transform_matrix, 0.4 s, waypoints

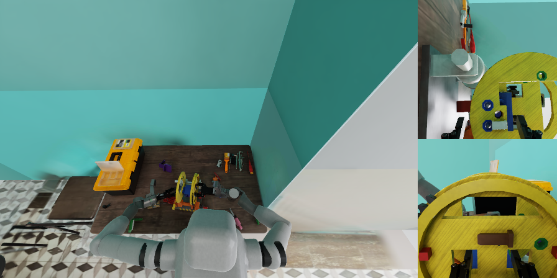R 372 105 157, 14 99 3, 99 -14 0, 52. L 385 244 94, 37 -93 1, 1 2 100, 70. Camera -48 -1 1192, 64 1 -77, 0 -100 -1
right matrix: -0.001 0.990 0.140 0.372 -0.034 -0.140 0.990 0.105 0.999 -0.004 0.034 0.157; gripper: 0.052
left matrix: 0.928 0.008 0.371 0.385 0.371 0.017 -0.928 0.244 -0.013 1.000 0.013 0.094; gripper: 0.070

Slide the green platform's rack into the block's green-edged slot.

right matrix: -0.003 0.990 0.138 0.371 -0.035 -0.138 0.990 0.099 0.999 -0.002 0.035 0.158; gripper: 0.053
left matrix: 0.926 0.006 0.377 0.388 0.377 0.011 -0.926 0.253 -0.010 1.000 0.008 0.093
